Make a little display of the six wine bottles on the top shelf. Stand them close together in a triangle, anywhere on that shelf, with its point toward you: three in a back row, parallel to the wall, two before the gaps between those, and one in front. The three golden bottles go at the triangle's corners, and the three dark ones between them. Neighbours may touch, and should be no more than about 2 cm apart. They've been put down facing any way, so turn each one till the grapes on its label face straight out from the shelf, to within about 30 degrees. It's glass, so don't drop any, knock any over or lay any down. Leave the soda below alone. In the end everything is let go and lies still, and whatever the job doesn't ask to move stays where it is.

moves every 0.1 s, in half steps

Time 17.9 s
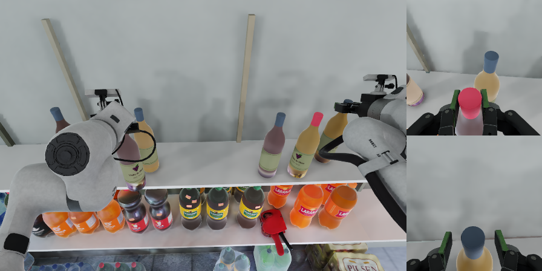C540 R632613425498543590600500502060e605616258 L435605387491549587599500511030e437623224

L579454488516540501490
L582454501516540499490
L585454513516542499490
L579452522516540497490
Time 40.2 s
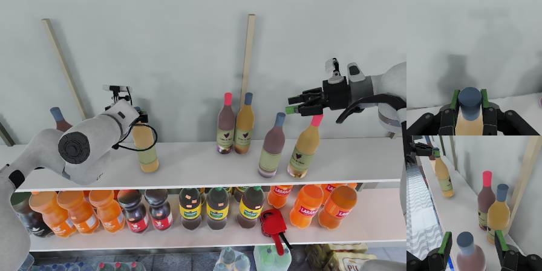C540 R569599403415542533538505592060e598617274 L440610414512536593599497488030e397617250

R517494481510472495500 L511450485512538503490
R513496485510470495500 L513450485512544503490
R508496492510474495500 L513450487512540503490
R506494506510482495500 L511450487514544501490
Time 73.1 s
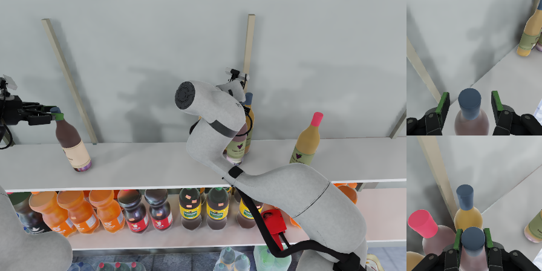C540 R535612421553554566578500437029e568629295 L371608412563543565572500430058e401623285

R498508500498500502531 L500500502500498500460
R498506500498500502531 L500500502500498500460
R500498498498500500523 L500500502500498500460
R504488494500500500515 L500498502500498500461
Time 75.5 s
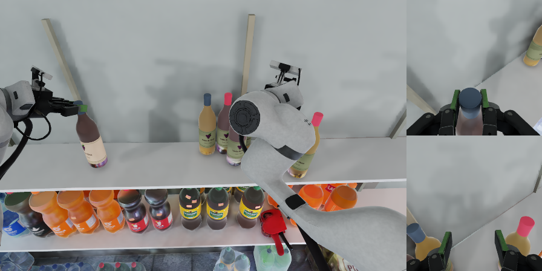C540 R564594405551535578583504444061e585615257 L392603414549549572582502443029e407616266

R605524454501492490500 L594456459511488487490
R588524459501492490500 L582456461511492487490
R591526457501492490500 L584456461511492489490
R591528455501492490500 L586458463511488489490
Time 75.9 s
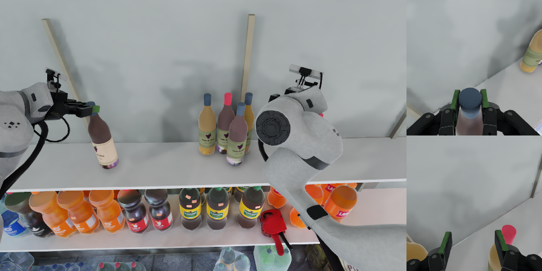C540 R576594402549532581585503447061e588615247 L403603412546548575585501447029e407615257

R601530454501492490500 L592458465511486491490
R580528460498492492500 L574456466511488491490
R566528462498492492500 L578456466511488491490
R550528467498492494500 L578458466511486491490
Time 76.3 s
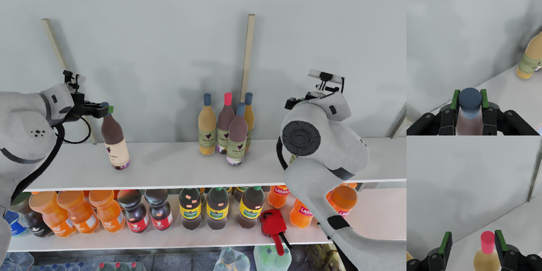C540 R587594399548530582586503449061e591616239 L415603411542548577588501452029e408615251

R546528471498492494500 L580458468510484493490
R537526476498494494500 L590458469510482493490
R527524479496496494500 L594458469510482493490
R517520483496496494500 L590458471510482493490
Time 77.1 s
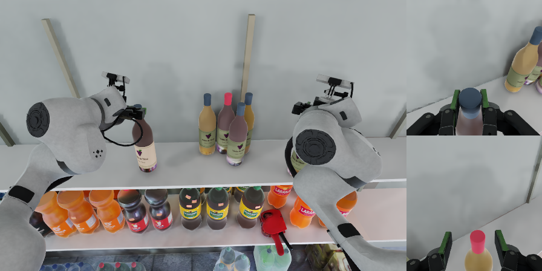C540 R592597396546530584587501451061e592618235 L446604409530548583594501466029e415615246

R509512488 L581454481512480495490
R504506492 L579454482512480495490
L579454486512480495490
L581454490514480495490
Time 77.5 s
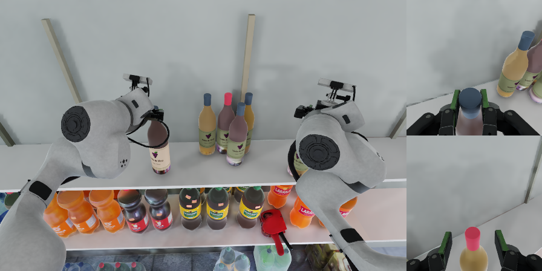C540 R593598394546530584588499452061e592618233 L460605407522548585597501474029e420615245

R498498504 L578452496514482495490
R498498504 L582450503514482495490
R498498504 L584448509514482495490
R498498504 L581442513514484495490
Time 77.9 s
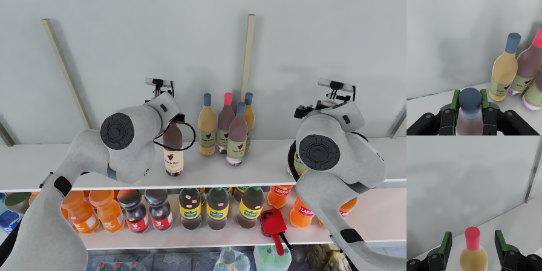C540 R593598394546530584588499452061e592618232 L471607405515548587598501482029e424615245

R498498504 L583440517512484495490
R500498504 L583440521510484495490
R500498504 L581438523510484495490
R500498504 L583442527510484495490
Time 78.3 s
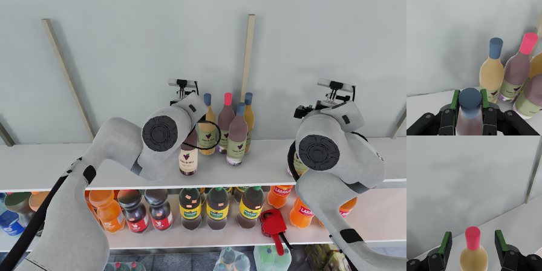C540 R593598394546530584588499452061e592618232 L487607407507547588600502491029e428616252

R500498504 L582446531510484495490
R500498504 L580450533510484495490
R500496504 L572452538510486493490
R500496504 L560452541510488493490
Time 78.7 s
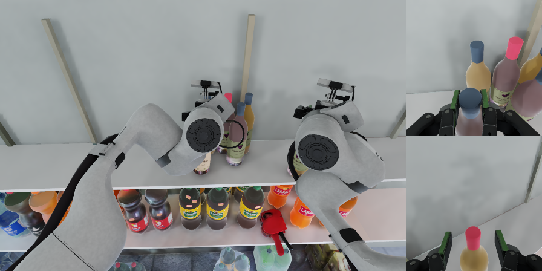C540 R593598395546530584588499452061e592618233 L500609409499546589600503499029e430617263

R500496502 L546452541508492492490
L536452538508494492490
L532452530508494494490
L527452520508496494490
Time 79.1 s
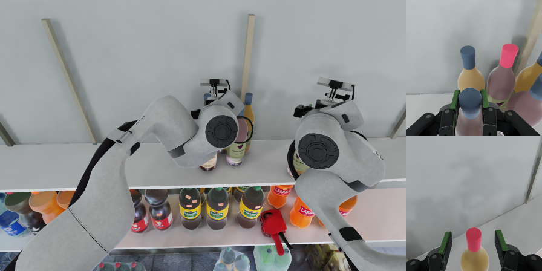C540 R593598395546529584588499452061e592618233 L505610414496545589600502504029e429619275

L523452513508496496490
L520454509508496496490
L518456507508496498490
L518458507508496498490
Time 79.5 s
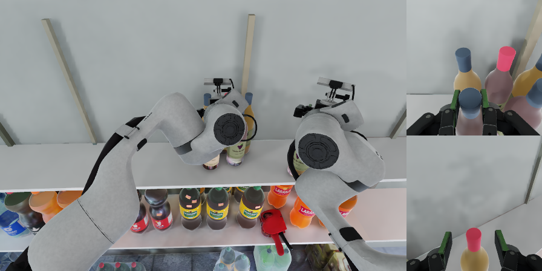C540 R593598395546529584588499452061e592618233 L507611416494545589600501507029e430621280

L520462507508496498490
L518462505506498498490
L514462501506500498490
L510462499506500498490
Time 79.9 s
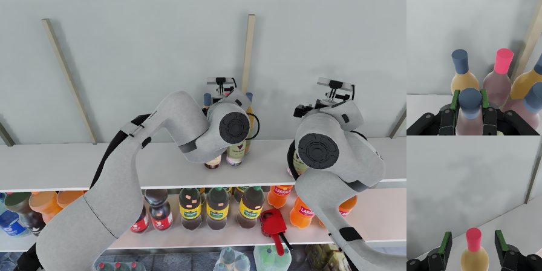C540 R593598395546529584588499452061e592618233 L509611418493545589600500508029e431622283

L506462496506500498490
L506462494508500500490
L506462494508500500490
L504464494508500500490
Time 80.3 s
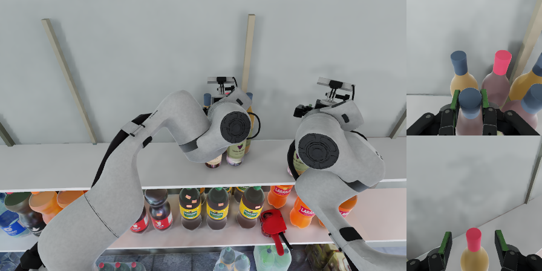C540 R593598395546529584588499452061e592618233 L510609418493544589600500508029e431622284

L502468494
L498478498
L496490500
L496498502
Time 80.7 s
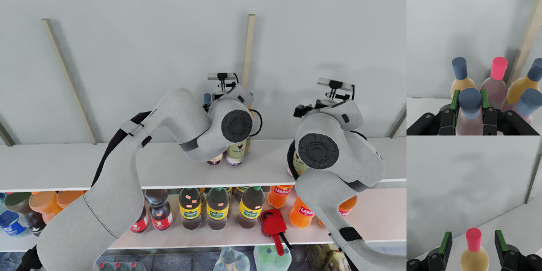C540 R593598395546529584588499452061e592618233 L510606417493542590600499508029e432623284

L498504502
hold
hold
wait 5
R506516508498500504500 L502502502
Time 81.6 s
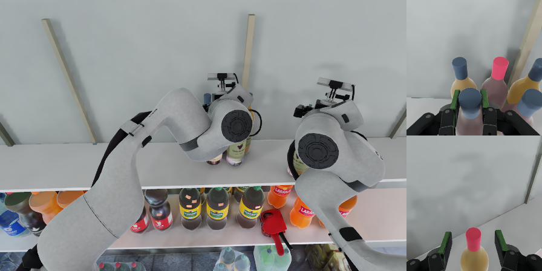C540 R593598395546530584588499452061e592618233 L510606417493542590600500508029e432623284

R511532519494500506500 L506502504
R516548529490500507500 L515508511
R520554535488500507500 L521514517
R516544529490498505500 L521512517
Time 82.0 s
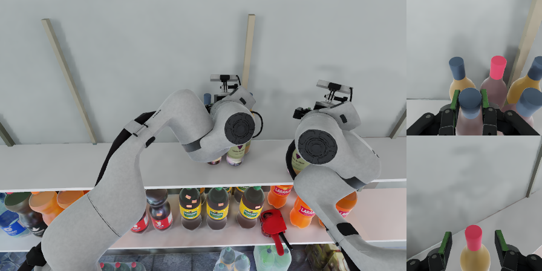C540 R595604398546535582587501451061e592617236 L512607418492541591600502508029e432623285

R515538527490498503500 L517508515
R513530523490496501500 L511504513
R511526521492496502500 L507500510
R511522519492496502500 L504498508
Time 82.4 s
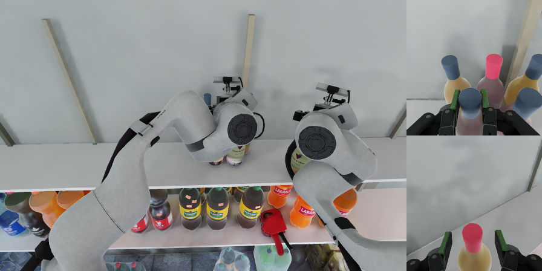C540 R597609401546539580587501450061e592617238 L514610420492542590600502507029e433625287

R507514516494496500500 L504496506
R505512516494496500500 L502498504
R505510516494494500500 L502502502
R505508516496494500500 L500504502
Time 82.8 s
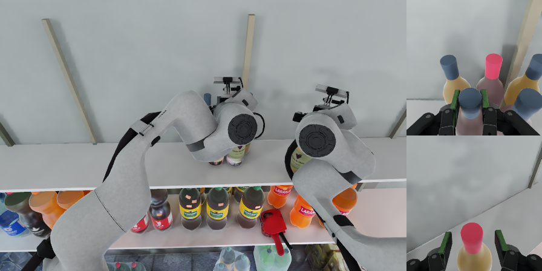C540 R598612402545542579586501450061e592616239 L514610420492542590600502508029e434625288

R503504514496494500500 L500508500
R501500512 L500510500
R499498510498494498500 L502510498
R499496510 L502510498
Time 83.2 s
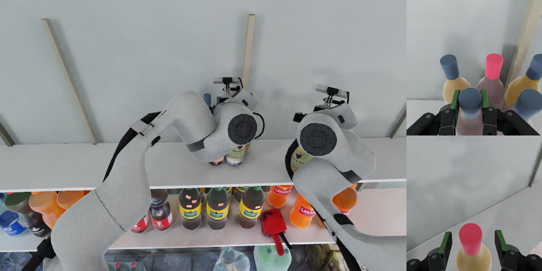C540 R598612402545543578586501450061e592616240 L514611421492542590600501508029e434625288

R497496510 L502510498
R497496510 L502510498
R496498508 L502510498
R496500506 L502510498
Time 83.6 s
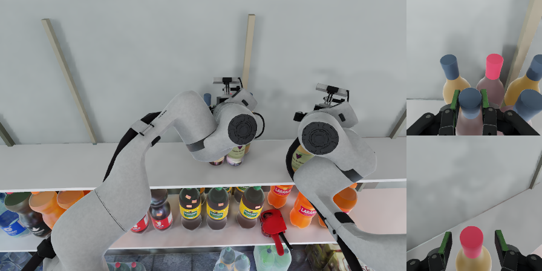C540 R598612404544543579587500452061e593616241 L514611421492542590600501508029e434625288

L502510498
L502510498
L500510498
L500510498
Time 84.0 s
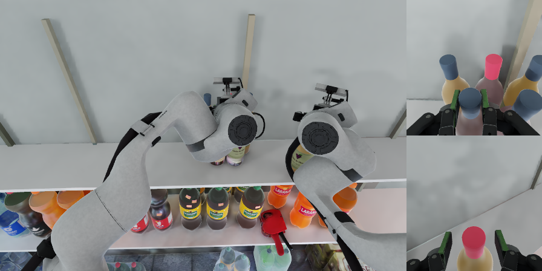C540 R598612404543543579588500452061e593616241 L514611421493541591600500508029e434625288

L498510498
L498510498
L498510500
L500510500
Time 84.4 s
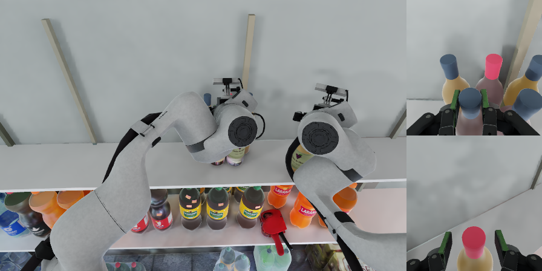C540 R598612404543543579588500452061e593616241 L514610420493541591600500508029e433625287

L500510500
L500510500
R500498498500500500460 L500508500496500500531
R500498498500500500460 L500508500496500500531
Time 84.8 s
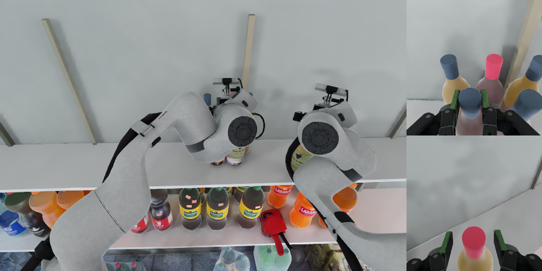C540 R598612404543543579588500452054e593616241 L514611420492541591600500508033e433625287

R500498498500500500460 L500506500496500500531
R500498498500500500460 L502506500496500500523
R502498498500500500461 L502504500496500500515
R502500498500500500471 L502504500496500500506
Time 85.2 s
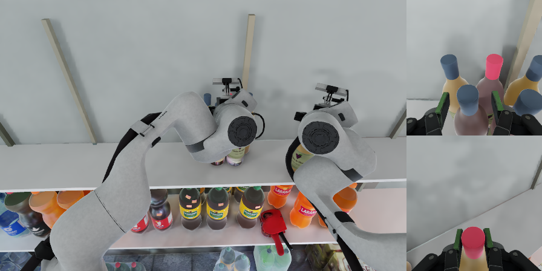C540 R598612404543543579588500452029e593616241 L514611421492541591600500508060e433625287

R500498498500500500471 L503478482504500500500
R500498498500500500471 L504454464510500501500
L505432448518500503500
R500474498 L490426435520506503500
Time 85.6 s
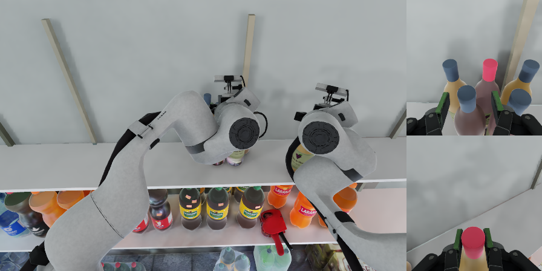C540 R598612404543543579588500452029e593616241 L515604416494536593600499507060e433623283

R500450498 L472426428520512503500
R492442496500496500490 L442450433514516501500
R482432493502490498490 L415474437508518504500
R478424493506486496490 L403490442504516506500
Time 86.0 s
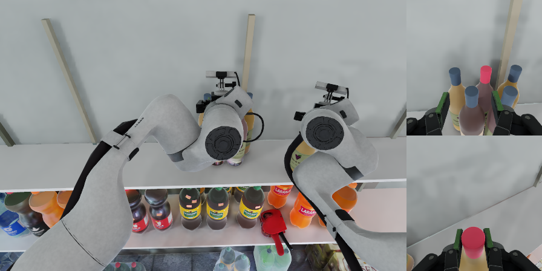C540 R596611403540546579589500455029e593616241 L511595408506530595600497495060e430617267

R461420486508480496490 L399502440502516508500
R447418479510476497490 L404506435502518508500
R435418472512472499490 L412510433502522508500
R426424468512468499490 L420516429500524506500
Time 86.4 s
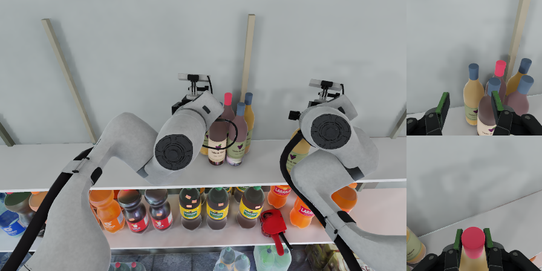C540 R588608402531547582594499466029e595616240 L495593401514528595599498486060e427616248

R420432465512466499490 L426522430500528506500
R424442466512468499490 L438526432500528506500
R420448465512468499490 L455526443498526506500
R416452467512466499490 L475526453498526506500
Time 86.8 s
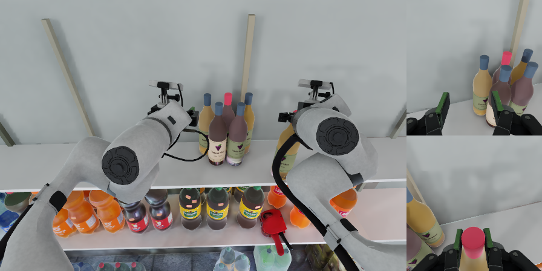C540 R576607399519548586598500479029e597617238 L483594394522528593597497478060e421616237

R422452470514468499490 L492524463498524508500
R419452471514468501490 L509520474500520508500
R417450473514466501490 L523516485500514508500
R423450478512468501490 L531512492500512506500
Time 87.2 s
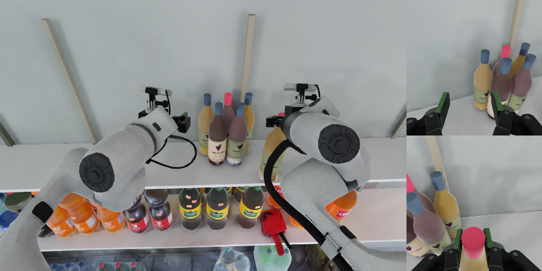C540 R561607396503547588600500497029e600618237 L478596389528528592596497472060e415617233

R419448479512468501490 L532510494500510506500
R415448483512468503490 L532508496500510506500
R421448488514470503490 L530506498500510506500
R416452495514468503490 L526504499500508506500
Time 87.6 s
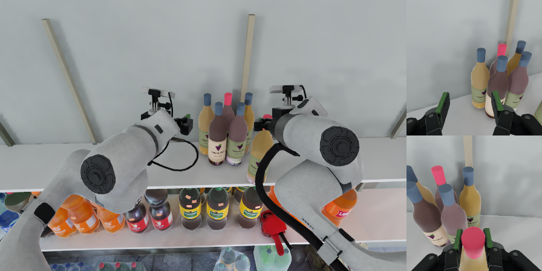C540 R550607394490548587599500511029e603618238 L480597389529529591595499470060e415617233

R414458503514468503490 L518502503500506504500
R417462507512470503490 L510502507
R423462514512472505490 L504500508
R435460516512474505490 L502498508
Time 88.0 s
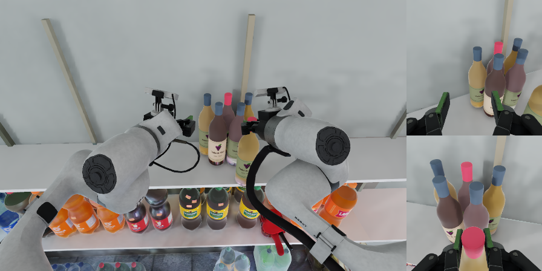C540 R537609395477548585596500526029e604617242 L482597388531529590594500467060e414617233

R445456517514476505490 L502496506
R457450516514480505490 L502492504
R463446514514484505490 L502492502
R473444509512490505490 L502494502
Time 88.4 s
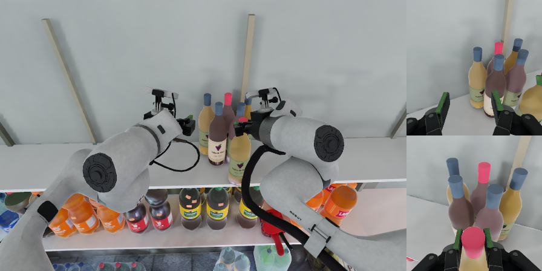C540 R530611397467547582593500537029e605616246 L482597389531529590594500467060e414617234

R475448509512490505490
R477452511512490505490
R477456513510488507490
R477458513510488507490
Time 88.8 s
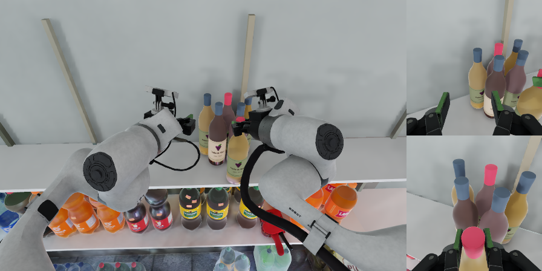C540 R528611398464547581591500541029e605616248 L482597389531529590594500467060e414617234

R477462513510488507490
R479462511508492504490
R482462507508496504490
R486462505508498504490
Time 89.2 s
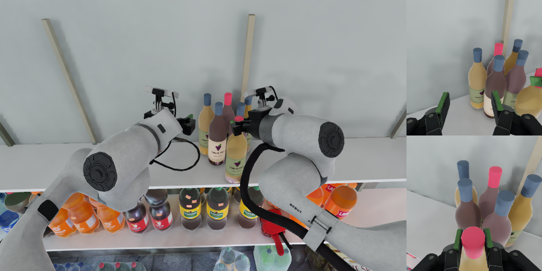C540 R527611399460546579589500545029e606616250 L482597389531529590594500467060e414617234

R486462505508498504490
R488462505508500504490
R488462505508500504490
R490462505508500504490
